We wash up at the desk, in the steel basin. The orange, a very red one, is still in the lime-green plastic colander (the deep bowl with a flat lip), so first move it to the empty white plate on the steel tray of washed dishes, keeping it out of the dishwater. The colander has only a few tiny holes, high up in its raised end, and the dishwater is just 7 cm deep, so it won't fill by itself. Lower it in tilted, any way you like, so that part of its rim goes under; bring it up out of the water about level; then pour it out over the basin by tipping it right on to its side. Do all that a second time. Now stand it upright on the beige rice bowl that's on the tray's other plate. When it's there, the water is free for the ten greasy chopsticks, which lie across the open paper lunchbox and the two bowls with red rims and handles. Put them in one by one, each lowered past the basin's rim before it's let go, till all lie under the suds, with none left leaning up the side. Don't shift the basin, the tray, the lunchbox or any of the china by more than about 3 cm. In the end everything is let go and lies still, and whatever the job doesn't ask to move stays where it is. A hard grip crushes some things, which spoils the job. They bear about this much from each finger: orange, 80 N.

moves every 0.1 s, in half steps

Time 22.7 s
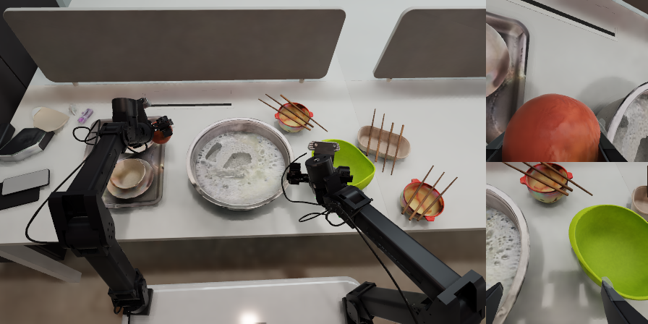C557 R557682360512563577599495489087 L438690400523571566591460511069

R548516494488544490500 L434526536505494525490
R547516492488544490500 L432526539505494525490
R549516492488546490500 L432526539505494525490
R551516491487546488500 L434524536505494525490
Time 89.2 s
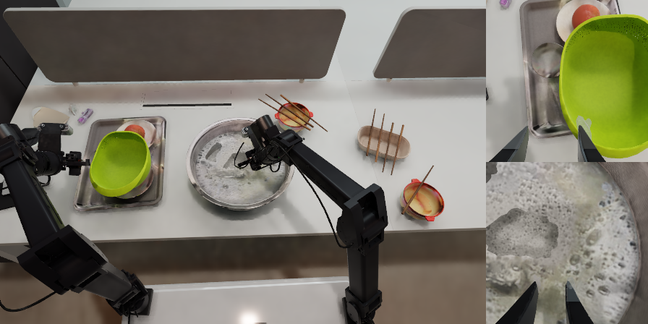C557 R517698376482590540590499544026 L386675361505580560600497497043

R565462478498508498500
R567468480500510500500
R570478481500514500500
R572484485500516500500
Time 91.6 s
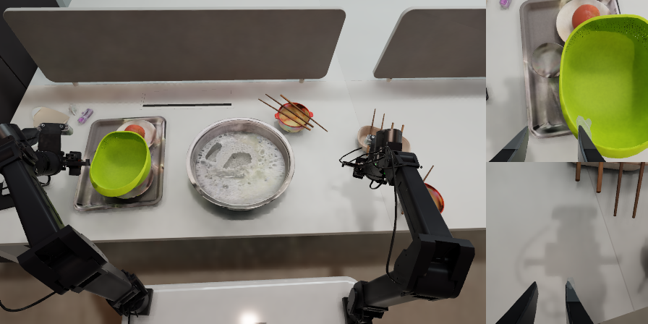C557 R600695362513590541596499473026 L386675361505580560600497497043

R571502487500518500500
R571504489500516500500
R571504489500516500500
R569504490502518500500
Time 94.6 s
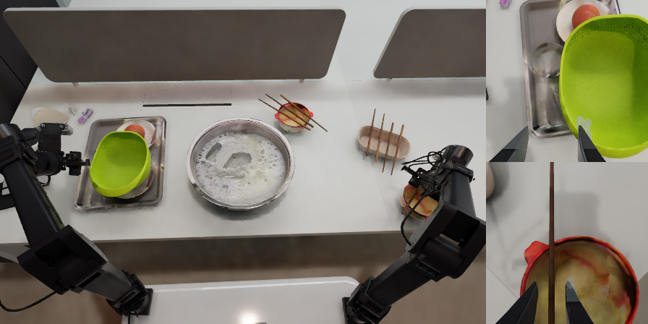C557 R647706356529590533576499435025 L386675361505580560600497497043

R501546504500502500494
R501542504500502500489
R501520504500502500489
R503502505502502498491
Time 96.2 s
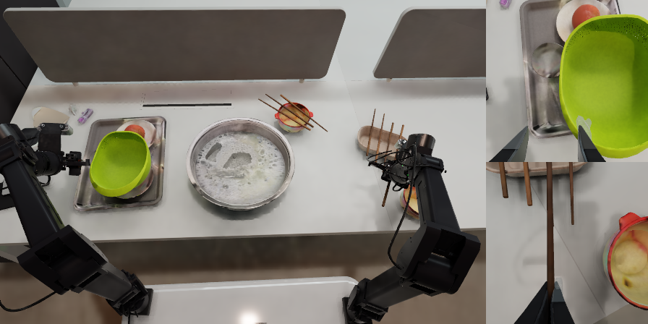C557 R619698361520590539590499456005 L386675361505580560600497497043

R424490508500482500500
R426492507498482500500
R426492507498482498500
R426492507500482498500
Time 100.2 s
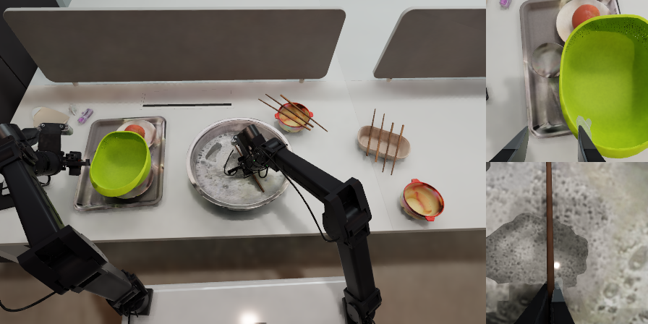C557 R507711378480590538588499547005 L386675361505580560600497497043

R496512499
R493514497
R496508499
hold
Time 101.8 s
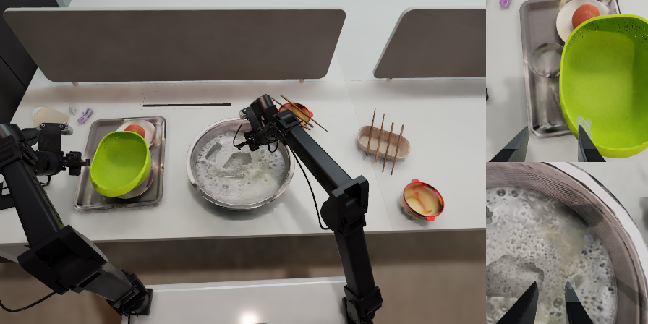C557 R515695393478588543587498549025 L386675361505580560600497497043

R537480549513484501500
R539484551515484501500
R539488557517482503500
R537492558519480504500
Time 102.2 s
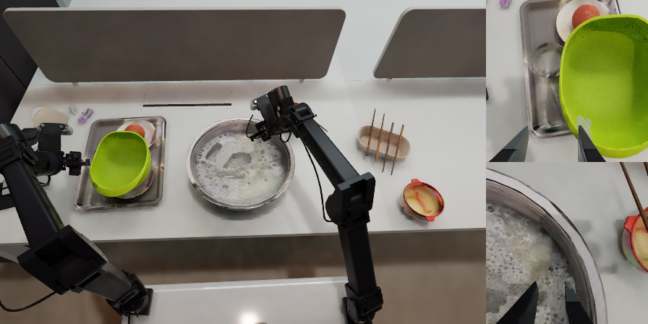C557 R522693402475584547584495554025 L386675361505580560600497497043

R535494558522478506500
R535492558522478506500
R537494558521478504500
R537496558521476504500
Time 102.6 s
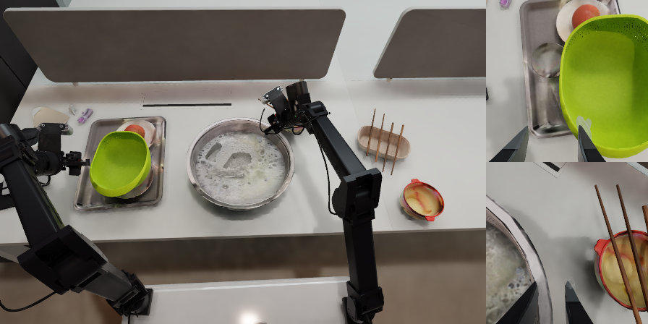C557 R531693414466577554577489563025 L386675361505580560600497497043

R536496556522476506500
R538498555524478505500
R537504551523478503500
R537506549521478504500
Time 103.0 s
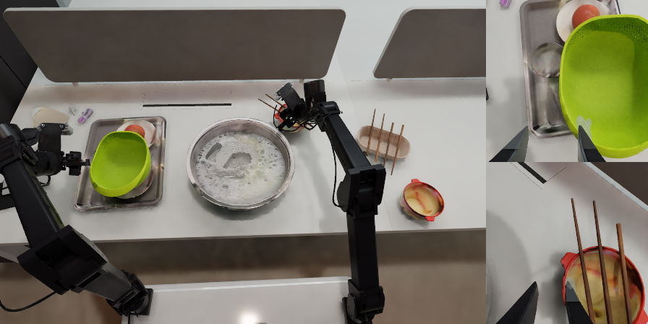C557 R540696424457569559569483570025 L386675361505580560600497497043

R519500531515484503500
R513502524513486503500
R512502526513486503500
R506502519511488504500
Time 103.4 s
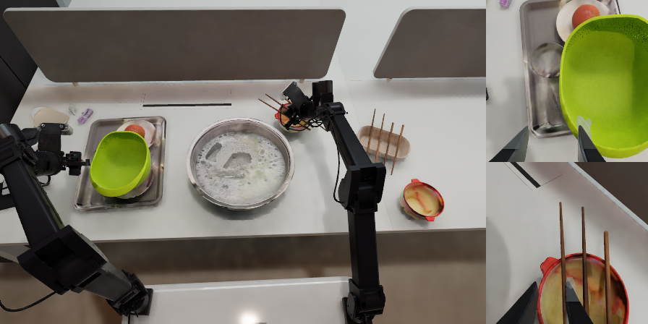C557 R544698429452564560565479573025 L386675361505580560600497497043

R507510515507492503500
R505508515509494502500
R501510512507494503500
R498508509505494503500
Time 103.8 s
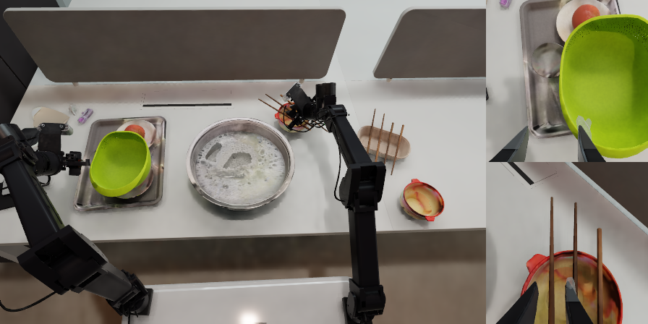C557 R547701432451562561564478573025 L386675361505580560600497497043

R493508508503494504500
R493508508502494502500
R495502505
R495502503
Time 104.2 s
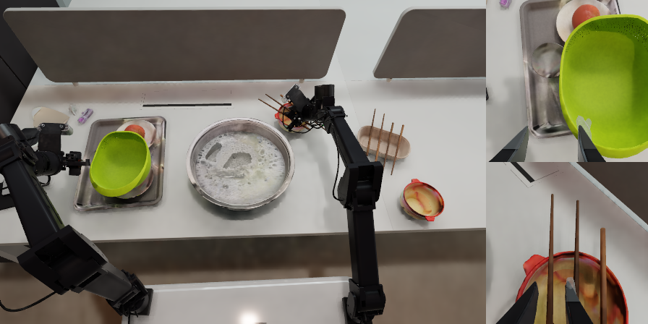C557 R546704433450562561563478574025 L386675361505580560600497497043

R493504504
R495504503
R496498501
R496492501
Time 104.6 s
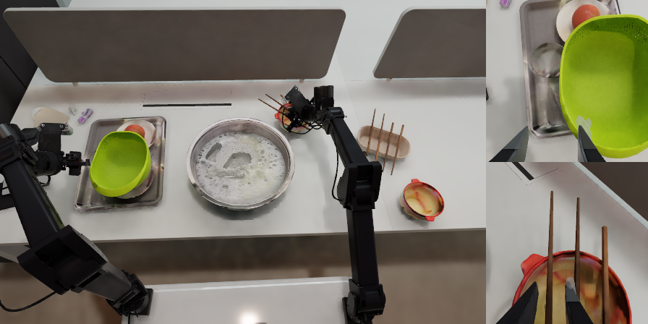C557 R546706433450562561563478575025 L386675361505580560600497497043

R496492499
R496492499
R496492499
R496492499
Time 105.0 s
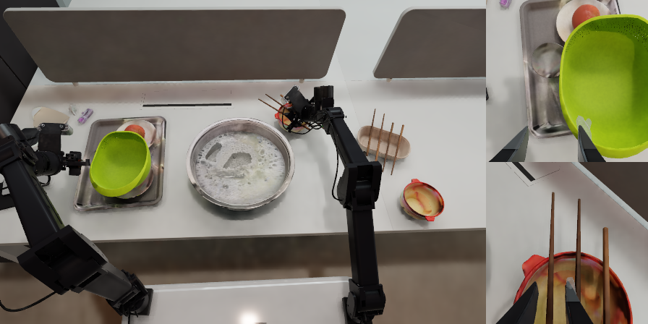C557 R546705433449562560562478575025 L386675361505580560600497497043

R498494500
R500496500
R500496500
R498496500
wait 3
R498508498502500500495
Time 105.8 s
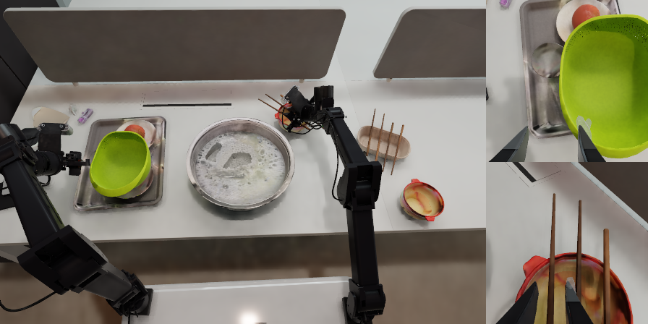C557 R546705433449561560562477575025 L386675361505580560600497497043

R494518499502498500495
R496530503500498500492
R499538506500498500492
R501540504498498500492
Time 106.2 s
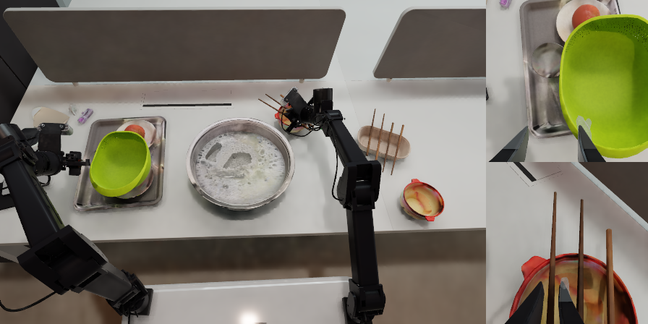C557 R545708434448560561561476576014 L386675361505580560600497497043

R502536502498500500493
R500518500498500500494
R500510502498500500495
R506470489498500500495
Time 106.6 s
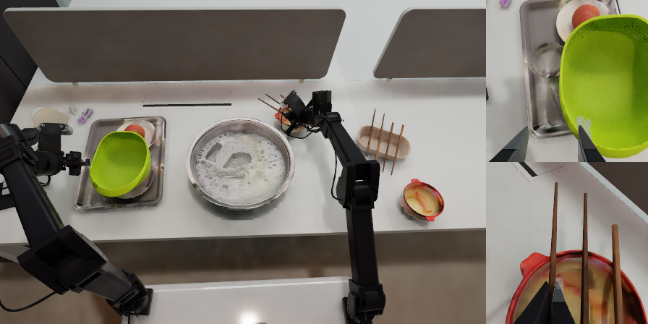C557 R545710433448560560561477576006 L386675361505580560600497497043

R511436473498500500495
R522420467498500500495
R529420471502500500506
R527446464
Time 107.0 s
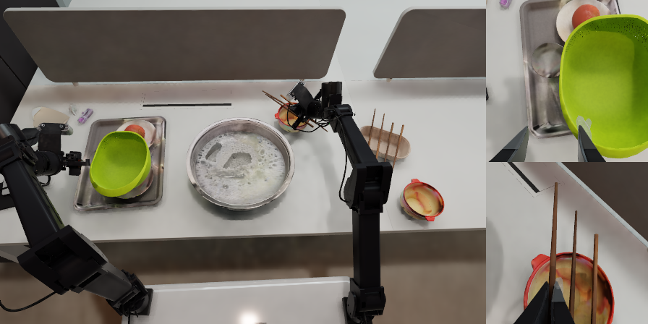C557 R549695429448559561561476575006 L386675361505580560600497497043

R519460455494504499500
R497468446493508504500
R477474441495512505500
R461490443495516507500
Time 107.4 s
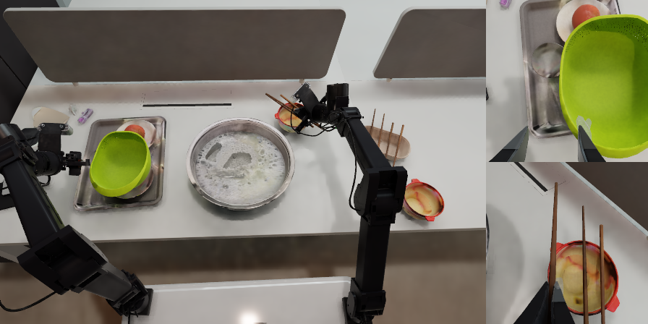C557 R548689418450561561565480573006 L386675361505580560600497497043

R456498448495516507500
R459502449495518507500
R461502449495520507500
R459500449495520507500
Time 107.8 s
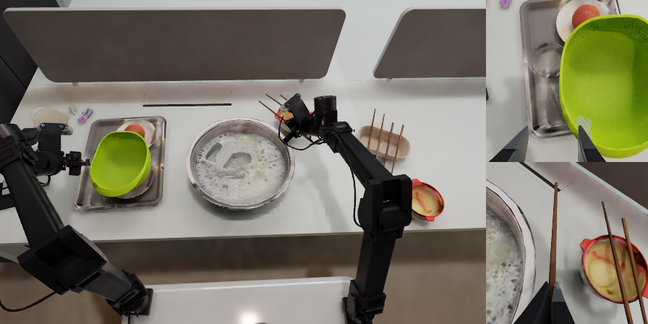C557 R539689406453561563572485568006 L386675361505580560600497497043

R457500452497520507500
R459502451495520507500
R461504449495520507500
R461504449495520507500
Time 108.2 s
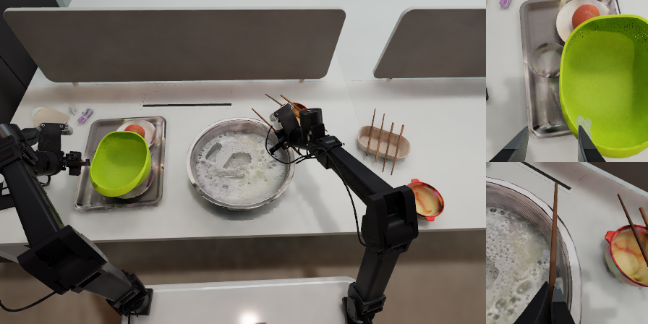C557 R532690397456561566578489562006 L386675361505580560600497497043

R459504449495520507500
R459506449495520507500
R461508449495522507500
R462518455495520507500
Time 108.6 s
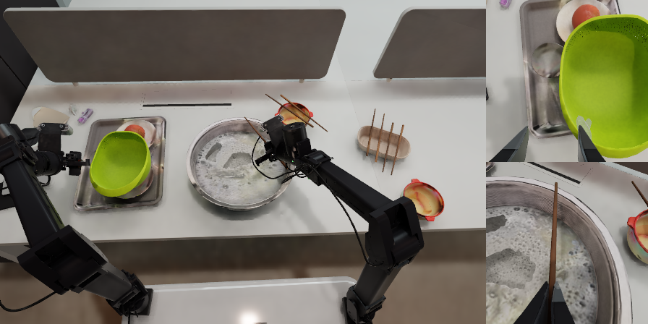C557 R521690385461562568584495553006 L386675361505580560600497497043

R460528457497518507500
R464542467497514505500
R466548472498512502500
R481532490500510502500
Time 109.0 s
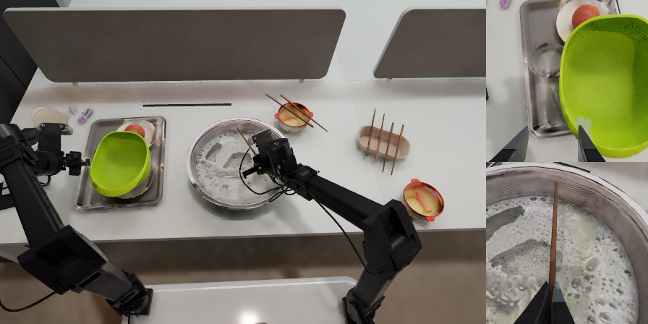C557 R514697377463562569587498549006 L386675361505580560600497497043

R487540495500508500500
R487542499
R494538499
R491534498
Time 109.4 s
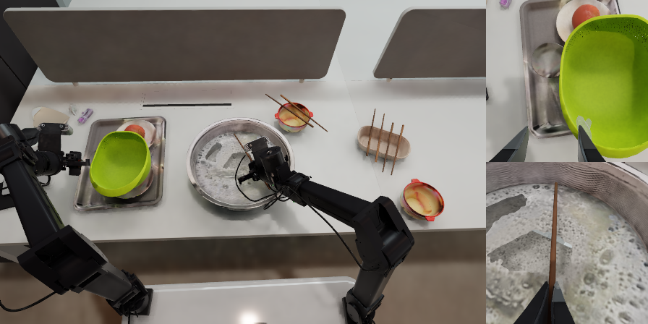C557 R511702376463562570588498548006 L386675361505580560600497497043

R492530500
R494532499
R496528499
R496524501
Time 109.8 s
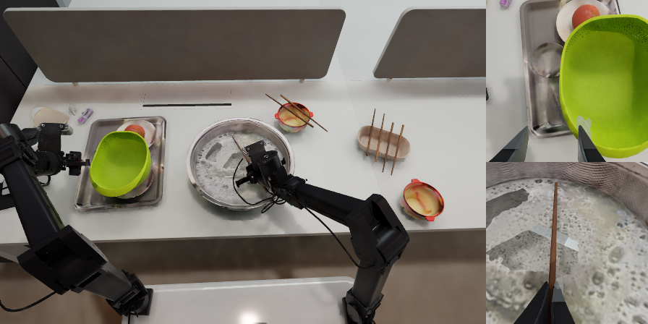C557 R510705375463561570588498548006 L386675361505580560600497497043

R496524501
R498522500
R500520500
R498522500
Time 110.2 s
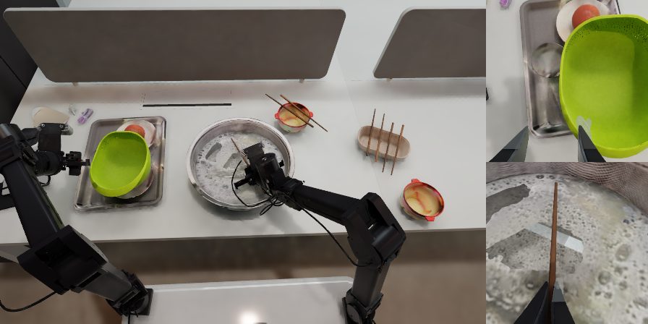C557 R509708375463561570588498548006 L386675361505580560600497497043

R498522500
R500518500
R504514501
R504512501
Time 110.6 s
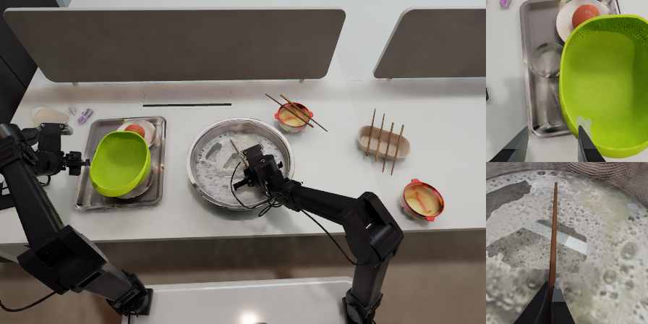C557 R508709375463561570588498548006 L386675361505580560600497497043

R504510501
R505510503
R505510503
R502508502
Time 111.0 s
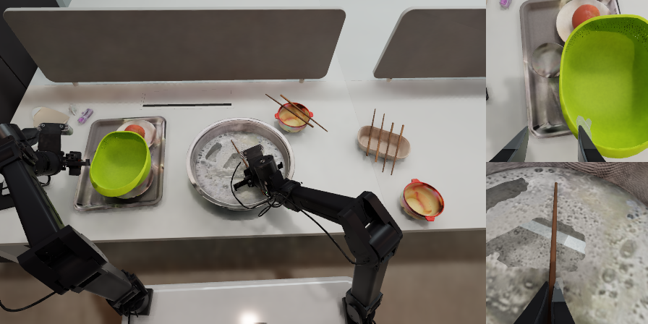C557 R508710375465562570588498547006 L386675361505580560600497497043

R502504500
hold
hold
hold
hold
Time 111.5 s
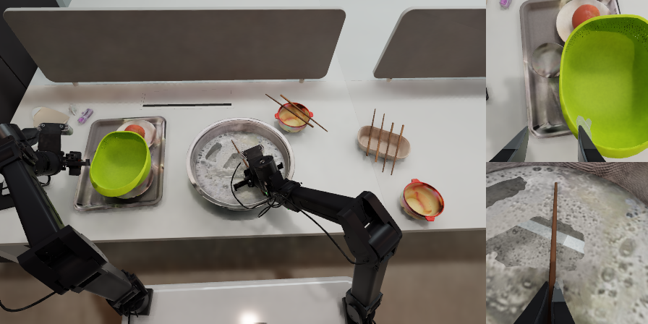C557 R509710375465562570589498546006 L386675361505580560600497497043

R500488500500500500521
R500476500500500500521
R506458519500500500513
R513442540
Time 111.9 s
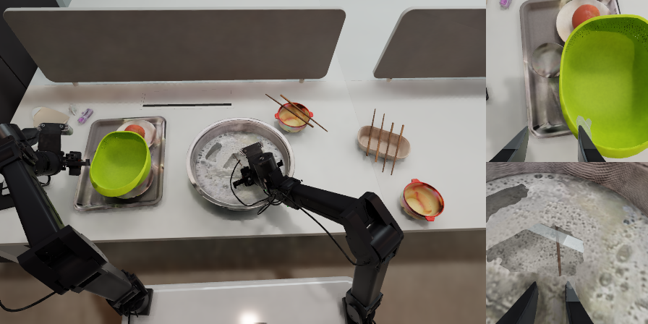C557 R508706377465562570589498546026 L386675361505580560600497497043

R519440551
R525446550
R524456548499494496500
R529466549499492494500
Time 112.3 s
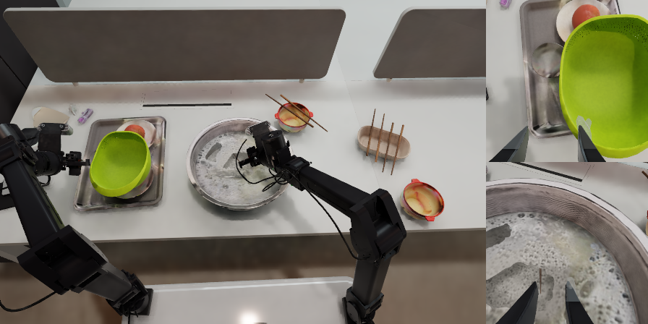C557 R513696388465560572589497545026 L386675361505580560600497497043

R533476550498490492500
R536478554500490490500
R542486555500488490500
R544492552502486489500
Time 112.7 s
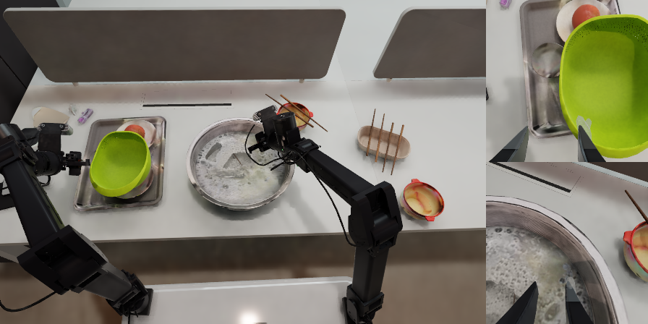C557 R520692399465561571587493549026 L386675361505580560600497497043

R545498550501484487500
R546500552503484487500
R545500550503484487500
R545500550504484489500
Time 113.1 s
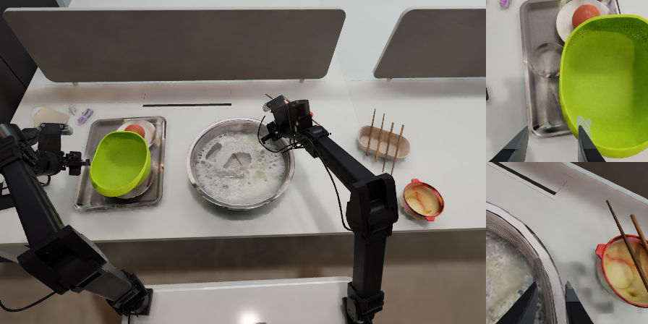C557 R529692408464562570583487555026 L386675361505580560600497497043

R547502549502484489500
R547504549502484489500
R549508547503484487500
R548510545503484487500
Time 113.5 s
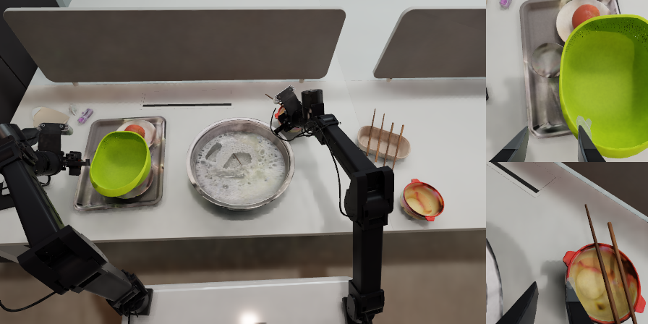C557 R539693419463563569578480560026 L386675361505580560600497497043

R548514543502484489500
R548516543502484489500
R527510523501488494500
R522512518501488494500
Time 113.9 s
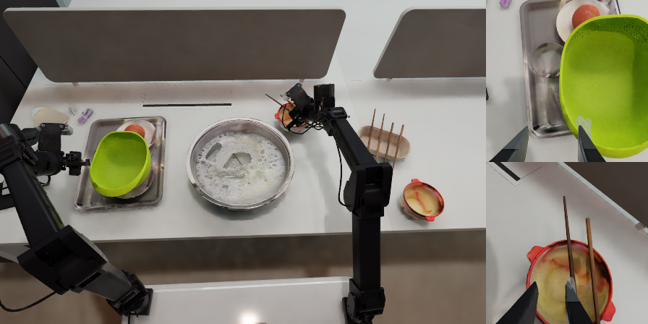C557 R549697428463564567572474564026 L386675361505580560600497497043

R519508521501488496500
R515508515501490496500
R517516511499492496500
R511514512500494498500
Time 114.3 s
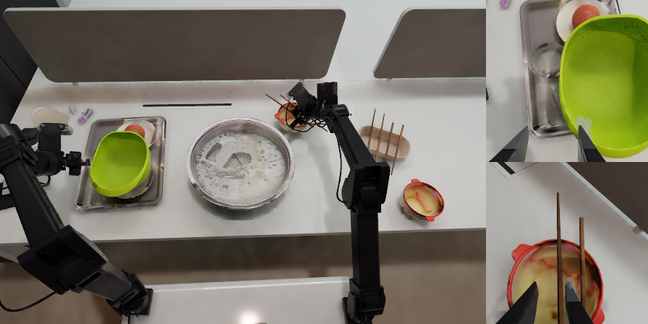C557 R552699432463565567568471567026 L386675361505580560600497497043

R504514511500494500500
R501514506
R498510502
R496508503
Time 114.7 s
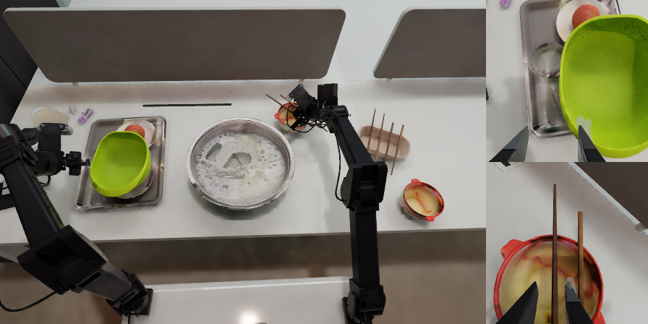C557 R553703433463565566568471567026 L386675361505580560600497497043

R497502505502496500500
R497504505
R496506503
R496506503
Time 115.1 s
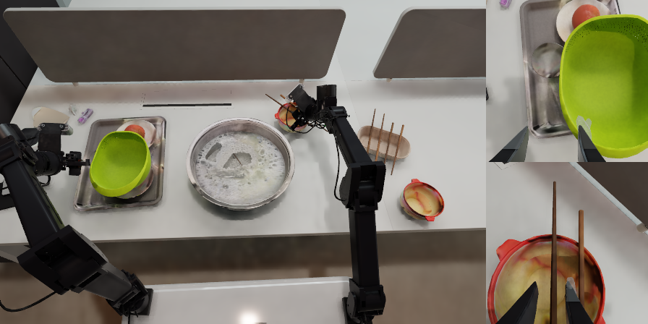C557 R553705434462565566567470568026 L386675361505580560600497497043

R496502501
hold
R496496499
R496496499
R498496498
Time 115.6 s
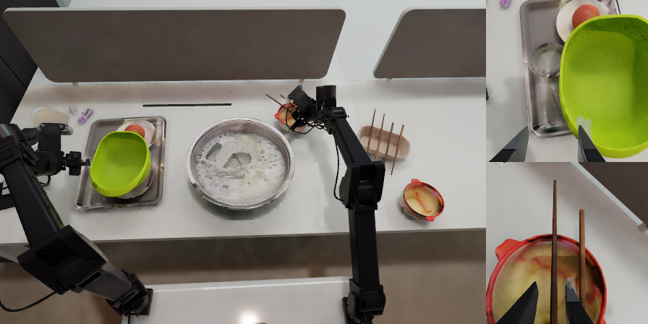C557 R553705435462565566567470568026 L386675361505580560600497497043

R498496498
R498496498
hold
hold
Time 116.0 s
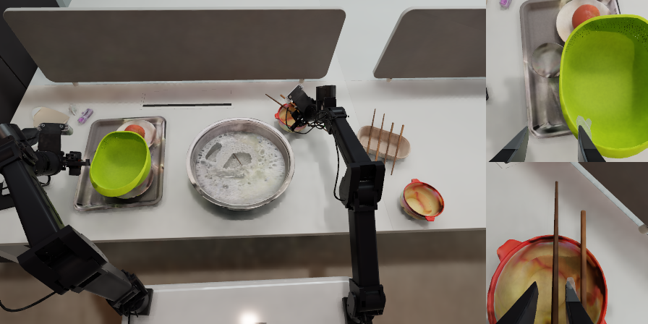C557 R553705434462565566567470568026 L386675361505580560600497497043

hold
R496506503503500493495
R493512508507500484495
R501530512505500487492
R507546513502500491492
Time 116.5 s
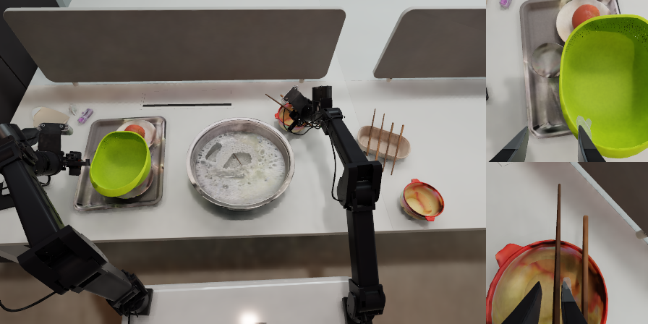C557 R551707436464565567564464568017 L386675361505580560600497497043

R510544508499502496492
R511526506500502498493
R510522500496502499494
R508522498495502497495
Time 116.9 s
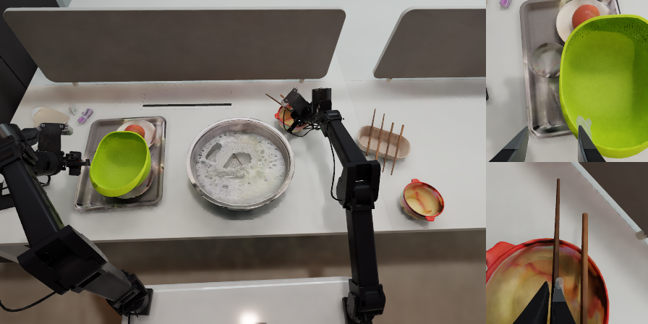C557 R552709437464563569563462568005 L386675361505580560600497497043

R508486480493502497495
R511450463493502497500
R522432461493504497500
R531420471
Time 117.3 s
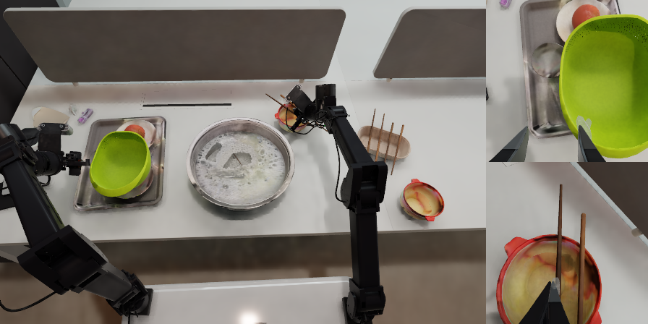C557 R553700432465565567563464569000 L386675361505580560600497497043

R531436465
R525448456494504501500
R499460447493506504500
R479470439491508506500
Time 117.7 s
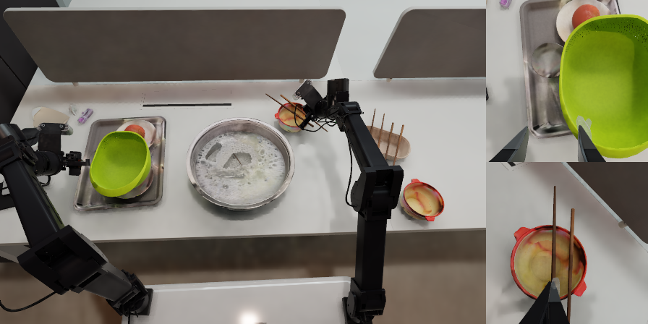C557 R558691425467567567565465567000 L386675361505580560600497497043

R460488437489512506500
R455496442489514506500
R456498446489516506500
R460498447489516508500
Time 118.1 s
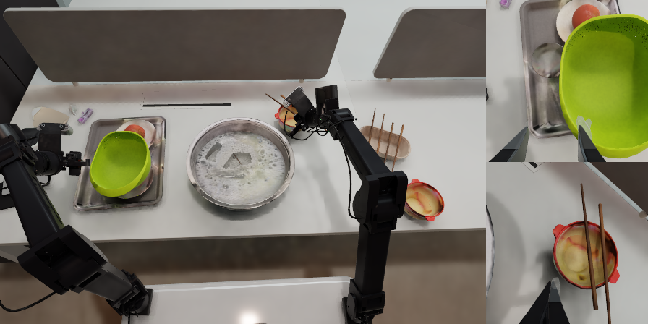C557 R549690413468571563570473566000 L386675361505580560600497497043

R460498447489518508500
R458498447489518506500
R458500445489516506500
R459502443489516506500
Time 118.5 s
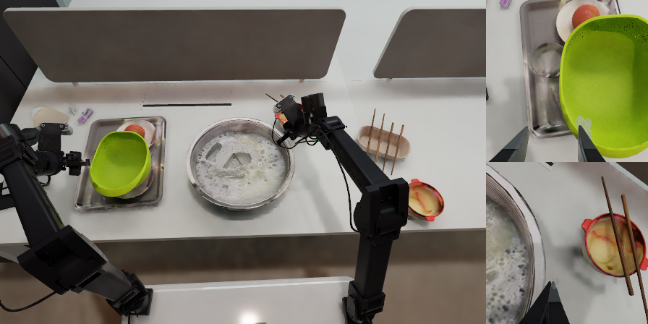C557 R539690402469574560577482562000 L386675361505580560600497497043

R461504443487518507500
R459502443487518507500
R459504441487516507500
R461504441487516505500
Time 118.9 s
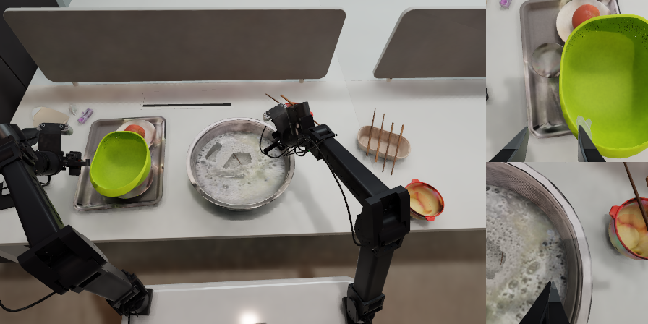C557 R531690392471576557581488557000 L386675361505580560600497497043

R461508443487518505500
R461512443487518505500
R462522447489516504500
R461532451491514504500
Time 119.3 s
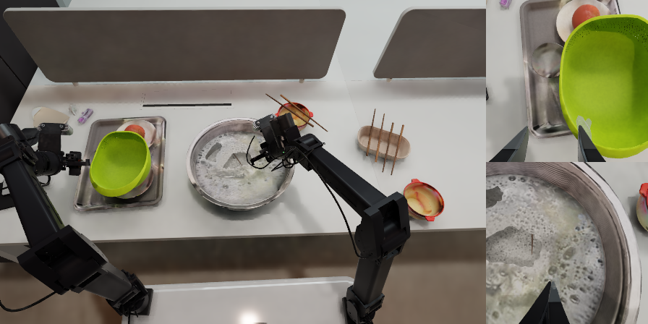C557 R522692381472580553586495552000 L386675361505580560600497497043

R466542462495512503500
R468548472496510503500
R483528487500508502500
R487530495502506500500
